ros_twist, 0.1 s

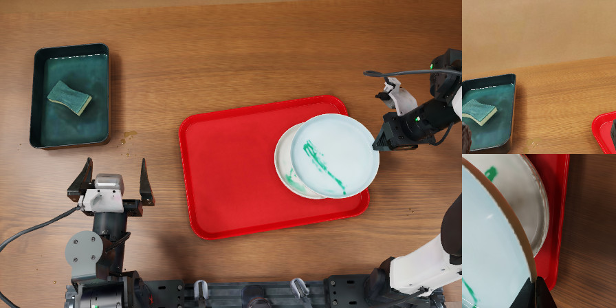R 291 -266 117, -6 38 -92, 15 -91 -39, 2. L 242 258 185, 100 -2 -9, -3 -100 -9, 97. Camera 41 43 888, 30 0 -95, -3 -100 -1

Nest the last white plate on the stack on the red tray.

right_twist: {linear: {x: 0.011, y: 0.024, z: -0.054}, angular: {x: 0.04, y: 0.00, z: 0.04}}
right_gripper: {position: 0.000}
left_twist: {linear: {x: 0.000, y: 0.000, z: 0.000}, angular: {x: 0.00, y: 0.00, z: 0.00}}
left_gripper: {position: 0.097}
